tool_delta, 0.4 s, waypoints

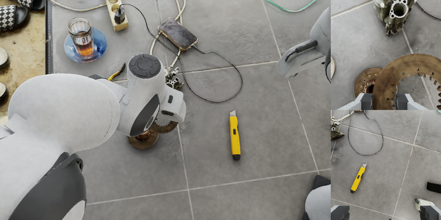R 345 670 394, 0 100 0, 91 0 41, 78. L -42 879 351, 0 100 0, 97 0 -25, 24. Camera 994, 0 92 38, 100 0 0

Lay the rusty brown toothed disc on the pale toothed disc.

R500500500500500500500 L498367487501501491476
